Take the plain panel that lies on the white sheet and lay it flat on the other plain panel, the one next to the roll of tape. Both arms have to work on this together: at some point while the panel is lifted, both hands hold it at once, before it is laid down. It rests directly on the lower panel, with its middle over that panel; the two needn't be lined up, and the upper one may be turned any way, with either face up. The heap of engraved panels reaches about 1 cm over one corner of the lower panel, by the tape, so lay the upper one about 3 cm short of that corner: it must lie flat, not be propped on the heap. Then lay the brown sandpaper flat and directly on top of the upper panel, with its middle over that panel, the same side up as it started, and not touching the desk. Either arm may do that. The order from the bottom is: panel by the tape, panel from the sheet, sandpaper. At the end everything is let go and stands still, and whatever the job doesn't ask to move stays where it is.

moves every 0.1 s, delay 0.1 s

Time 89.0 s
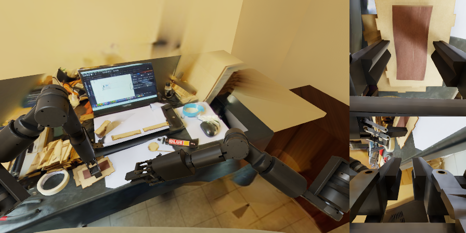C542 R465629318413549502549587499013e601612293 L425648338500600501555501416055e379600303 E500541

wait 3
L500499500
L500497500
L500490500
L500484500
L501475498
L502468495
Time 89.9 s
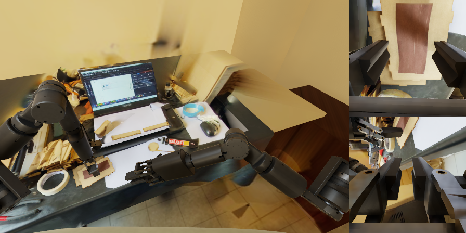C542 R465629318413549502549587499013e601612293 L425644337499600501555501417055e379598305 E500541

L503463494
L503459493e501469515
L504458493e498463515
L503457493
L502475496
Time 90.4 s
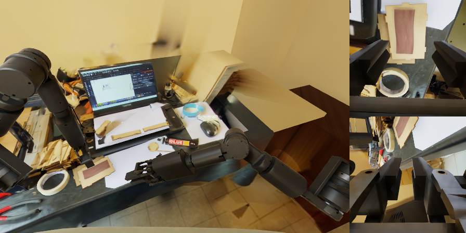C542 R465629318413549502549587499013e601612293 L426620333499600501555501417055e381585312 E500541

L501494500e498492502
Le496496500
hold
hold
hold
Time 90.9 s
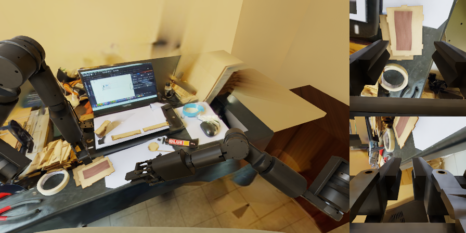C542 R465629318413549502549587499013e601612293 L427619333500600501555501416055e382581313 E500541

hold
hold
hold
hold
hold
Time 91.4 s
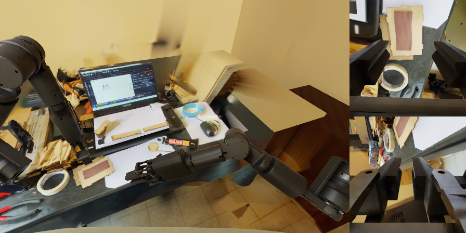C542 R465629318413549502549587499013e601612293 L427619333500600501555501416055e382581313 E500541

hold
hold
hold
hold
hold
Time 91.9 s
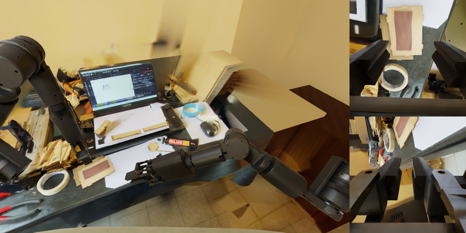C542 R465629318413549502549587499013e601612293 L427619333500600501555501416055e382581313 E500541

done
